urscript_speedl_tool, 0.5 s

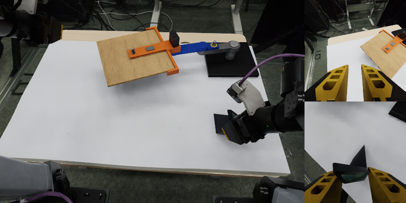R 197 483 272, -39 84 38, 80 10 59, 47. L -262 329 466, 24 66 71, 95 -1 -32, 23. Camera 556, -2 81 58, 100 3 0

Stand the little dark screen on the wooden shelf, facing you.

speedl(in_tool([0.072, -0.008, -0.082, -0.32, 0.29, -0.15]), a=5) # right
rq_move(161) # right
speedl(in_tool([0.000, 0.000, 0.000, 0.00, 0.00, 0.00]), a=5) # left
rq_move(189) # left
